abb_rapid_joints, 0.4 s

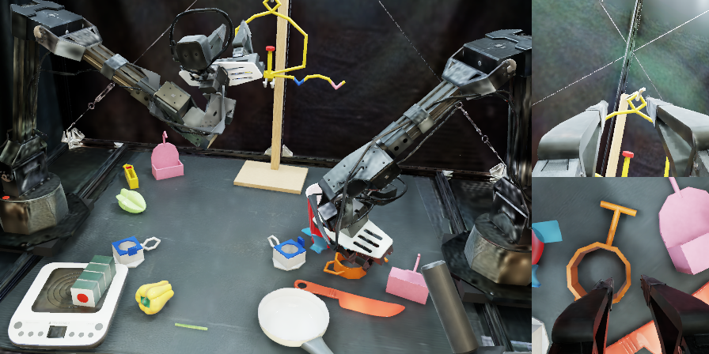R joints 19 14 28 -15 73 159, -39 -202 36, 37 -32 -87, -66 -75 0, 25. L joints -9 14 16 125 113 -130, 112 70 423, 75 -4 66, -26 -93 24, 36. Camera -808 -98 618, 88 9 -47, 12 -99 4
T_ROB_R: MoveAbsJ [18.6,14.0,28.3,-15.0,73.3,158.8], vmax, fine, tool0;
T_ROB_R: g_MoveTo 25.1;
T_ROB_L: MoveAbsJ [-8.6,14.4,15.9,124.9,112.9,-129.6], vmax, fine, tool0;
T_ROB_L: g_MoveTo 36.0;

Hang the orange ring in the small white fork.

T_ROB_R: MoveAbsJ [18.2,15.8,30.1,-15.5,70.6,159.2], vmax, fine, tool0;
T_ROB_R: g_MoveTo 24.4;
T_ROB_L: g_MoveTo 37.3;
